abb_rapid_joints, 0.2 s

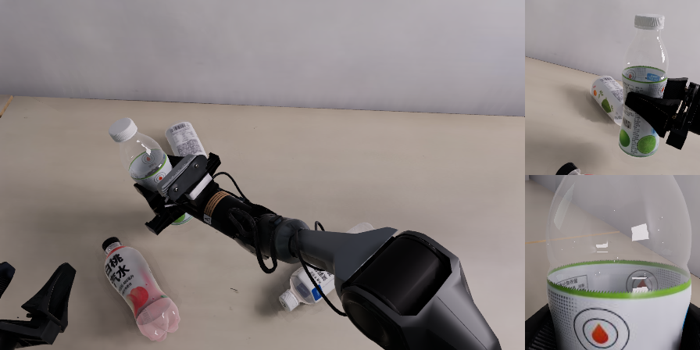R joints 45 133 -83 -20 -40 9, 402 185 147, 52 85 -11, 86 -51 9, 63. L joints -9 2 1 4 10 -23, 187 280 207, 99 -12 -10, -8 -95 31, 99. Camera -2 -27 677, 62 4 -79, 7 -100 0
T_ROB_R: MoveAbsJ [45.0,133.4,-83.4,-19.6,-39.7,8.6], vmax, fine, tool0;
T_ROB_R: g_MoveTo 63.0;
T_ROB_L: MoveAbsJ [-9.0,1.7,1.3,4.2,10.1,-23.3], vmax, fine, tool0;
T_ROB_L: g_MoveTo 99.4;

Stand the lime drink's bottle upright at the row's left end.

T_ROB_R: MoveAbsJ [44.7,147.1,-89.7,-24.1,-62.7,14.0], vmax, fine, tool0;
T_ROB_R: g_MoveTo 23.1;
